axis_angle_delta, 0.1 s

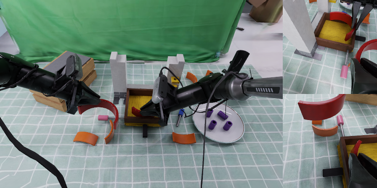R 350 8 77, 9 79 -61, 99 -11 1, 7. L 348 158 132, 19 -75 -63, -97 -25 0, 8. Camera 12 29 517, 69 -2 -73, 1 -100 3

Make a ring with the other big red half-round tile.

right position: 0.0 0.0 -0.6; rotation: -0.82 0.33 -0.46 0.7; gripper: 0.0
left gripper: 0.0
